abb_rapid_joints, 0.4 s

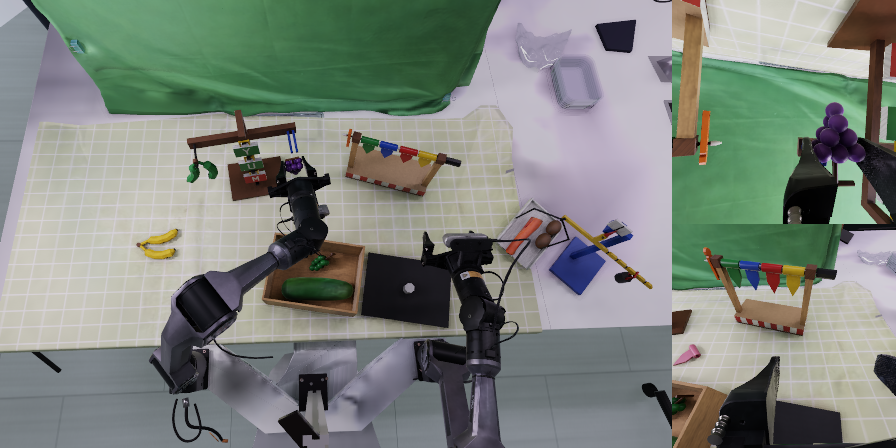R joints -15 45 -27 22 20 -30, 257 -311 194, 82 0 -57, 0 -100 -1, 98. L joints -53 115 -81 85 53 65, 449 37 171, 92 17 -35, -20 98 -5, 43. Camera 22 1 1045, 30 -7 -95, -4 -100 6
T_ROB_R: MoveAbsJ [-15.4,44.8,-27.3,21.9,19.6,-30.1], vmax, fine, tool0;
T_ROB_R: g_MoveTo 97.6;
T_ROB_L: MoveAbsJ [-52.6,114.5,-81.2,85.2,53.3,64.6], vmax, fine, tool0;
T_ROB_L: g_MoveTo 43.2;

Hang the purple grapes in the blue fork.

T_ROB_R: g_MoveTo 98.6;
T_ROB_L: MoveAbsJ [-53.2,115.7,-82.1,86.6,53.6,66.3], vmax, fine, tool0;
T_ROB_L: g_MoveTo 32.9;
